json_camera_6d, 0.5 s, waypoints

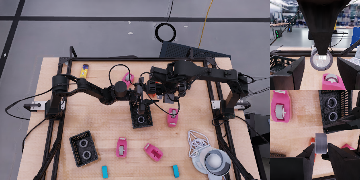R 127 20 933, -20 39 90, -98 -8 -18, 18. L 106 28 952, 100 2 2, -1 91 -41, 49. Camera 1060, 3 -40 -92
{"right": {"position": [0.127, 0.020, 0.933], "rotation": [-0.005, 0.916, -0.401, -0.980, -0.084, -0.178], "gripper": 0.018}, "left": {"position": [0.106, 0.028, 0.952], "rotation": [0.026, -0.407, -0.913, -0.005, 0.913, -0.408], "gripper": 0.049}}

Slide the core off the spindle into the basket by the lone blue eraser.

{"right": {"position": [0.127, 0.020, 0.933], "rotation": [-0.006, 0.916, -0.401, -0.980, -0.084, -0.178], "gripper": 0.000}, "left": {"position": [0.111, 0.028, 0.953], "rotation": [0.023, -0.405, -0.914, -0.004, 0.914, -0.405], "gripper": 0.050}}
